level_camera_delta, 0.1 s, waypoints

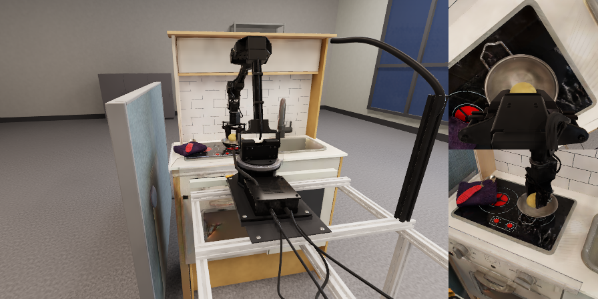R 34 252 877, -2 100 0, 90 2 -44, 34. Camera 364, 0 33 94, 100 1 0

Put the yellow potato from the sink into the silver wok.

R500514500500498497494
